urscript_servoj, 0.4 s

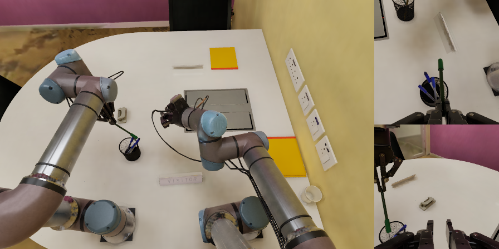R joints 101 -117 136 -157 -63 159, 368 47 332, 57 57 -60, 71 -71 0, 20. L joints 81 -100 105 -82 -107 278, 366 279 282, -24 -24 -94, -95 27 17, 6. Camera -154 -45 1080, 53 1 -85, -2 -100 -2
servoj([1.7541, -2.0390, 2.3688, -2.7445, -1.1028, 2.7695]) # right
rq_move(196) # right
servoj([1.4071, -1.7453, 1.8242, -1.4369, -1.8590, 4.8454]) # left
rq_move(236) # left

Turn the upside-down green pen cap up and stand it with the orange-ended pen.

rq_move(195) # right
servoj([1.3252, -1.4042, 1.5078, -1.1842, -2.2208, 5.3609]) # left
rq_move(255) # left
